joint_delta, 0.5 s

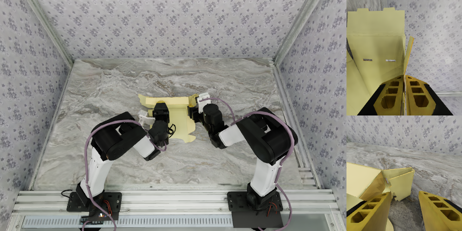R joints 30 107 35 52 11 4, 406 -105 66, 89 29 -36, 32 -95 1, 47. L joints -50 125 43 82 -51 -90, 391 55 103, 100 4 0, 0 0 100, 1. Camera -112 -3 855, 50 1 -86, 0 -100 -1

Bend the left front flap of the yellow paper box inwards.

R518502496480596548501 L500500500500500500499
